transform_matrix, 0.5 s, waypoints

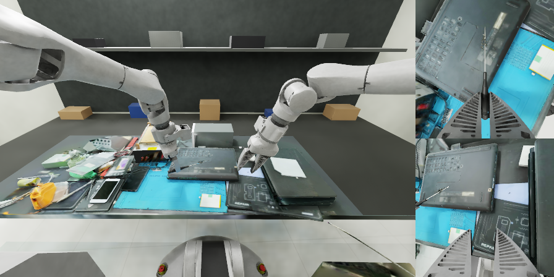R 288 -134 137, 18 28 -94, 5 -96 -27, 49. L 352 158 84, 17 -11 -98, -90 -42 -11, 14. Base. Camera -238 26 580, 87 -1 -50, -1 -100 0
right matrix: 0.982 0.048 0.181 0.288 -0.004 -0.961 0.278 -0.134 0.188 -0.274 -0.943 0.137; gripper: 0.049
left matrix: 0.400 -0.901 0.170 0.352 -0.901 -0.420 -0.108 0.158 0.169 -0.110 -0.980 0.084; gripper: 0.014
base: 0.000 0.000 0.000

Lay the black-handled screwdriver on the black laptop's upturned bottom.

right matrix: 0.982 0.052 0.183 0.287 0.001 -0.963 0.269 -0.134 0.191 -0.264 -0.945 0.137; gripper: 0.050
left matrix: 0.083 -0.983 0.164 0.402 -0.984 -0.107 -0.139 0.128 0.154 -0.150 -0.977 0.089; gripper: 0.009
base: -0.001 0.000 0.000
